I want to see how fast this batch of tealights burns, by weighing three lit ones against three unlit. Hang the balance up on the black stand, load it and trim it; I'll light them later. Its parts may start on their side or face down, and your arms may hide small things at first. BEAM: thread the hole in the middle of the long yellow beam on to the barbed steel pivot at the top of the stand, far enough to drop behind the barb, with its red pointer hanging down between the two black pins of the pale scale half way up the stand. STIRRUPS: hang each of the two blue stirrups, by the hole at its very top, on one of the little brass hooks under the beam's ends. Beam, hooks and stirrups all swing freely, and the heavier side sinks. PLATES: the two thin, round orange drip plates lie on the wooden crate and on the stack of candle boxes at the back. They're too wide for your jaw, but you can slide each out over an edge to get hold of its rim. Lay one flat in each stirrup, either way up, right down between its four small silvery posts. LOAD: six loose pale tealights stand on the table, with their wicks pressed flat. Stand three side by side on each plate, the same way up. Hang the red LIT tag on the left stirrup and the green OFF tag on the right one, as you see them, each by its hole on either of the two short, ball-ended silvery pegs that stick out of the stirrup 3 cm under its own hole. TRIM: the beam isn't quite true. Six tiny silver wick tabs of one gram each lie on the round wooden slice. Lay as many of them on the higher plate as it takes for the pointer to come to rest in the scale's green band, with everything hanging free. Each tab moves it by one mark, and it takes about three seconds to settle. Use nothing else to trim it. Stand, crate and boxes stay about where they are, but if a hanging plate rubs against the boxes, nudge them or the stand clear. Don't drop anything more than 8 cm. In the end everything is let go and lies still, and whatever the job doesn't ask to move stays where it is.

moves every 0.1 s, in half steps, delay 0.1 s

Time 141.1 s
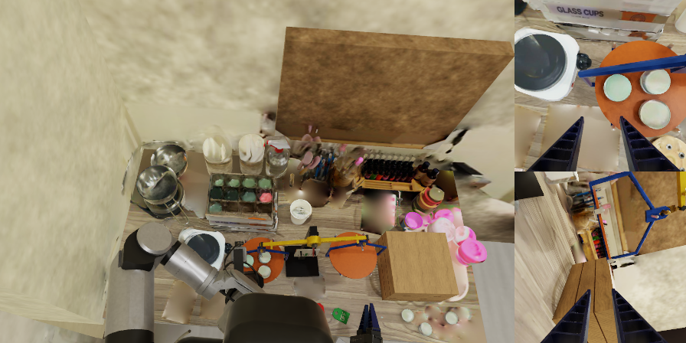C561 R593798301515502599525403498031e606739216 L492795326496585553600500508045e442710316

R517506493500506512500 L458496501491500497500
R519506493500506512507 L455500500502500500500
R525508492501508520507 L443504498506502501500
R530510489502508522500 L426508497507502503500
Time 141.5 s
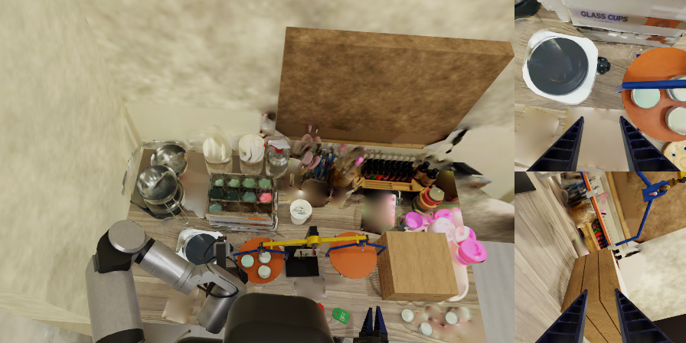C561 R598799299519503598537407496038e606739215 L481795327496585553600499507045e429707314

R536514488501510526508 L439506498509502503500
R542518485501512530507 L446508495509500503500e449524474
R542518485502514532511 L471506495e464526480
R544518482502514532507 L489504494
